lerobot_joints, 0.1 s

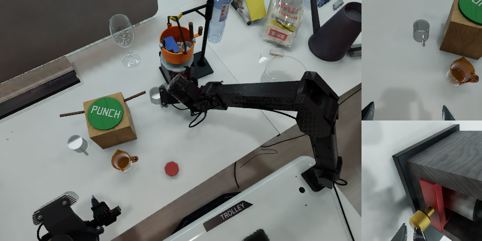R joints 34 122 86 -18 37 -49, 474 -102 41, 67 -22 -70, 66 -24 71, 0. L joints 3 37 47 -47 2 0, 236 319 207, 77 3 -64, 4 -100 0, 59. Camera 117 126 771, 32 -18 -93, -48 -87 1
{"right_j1.pos": 34.4, "right_j2.pos": 122.2, "right_j3.pos": 85.8, "right_j4.pos": -18.0, "right_j5.pos": 36.6, "right_j6.pos": -48.7, "right_grip.pos": 0, "left_j1.pos": 2.8, "left_j2.pos": 37.5, "left_j3.pos": 46.9, "left_j4.pos": -47.4, "left_j5.pos": 2.0, "left_j6.pos": 0.1, "left_grip.pos": 69}

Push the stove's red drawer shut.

{"right_j1.pos": 36.9, "right_j2.pos": 115.9, "right_j3.pos": 78.8, "right_j4.pos": -14.5, "right_j5.pos": 35.9, "right_j6.pos": -41.3, "right_grip.pos": 47, "left_j1.pos": 2.8, "left_j2.pos": 37.5, "left_j3.pos": 46.9, "left_j4.pos": -47.4, "left_j5.pos": 2.0, "left_j6.pos": 0.1, "left_grip.pos": 70}
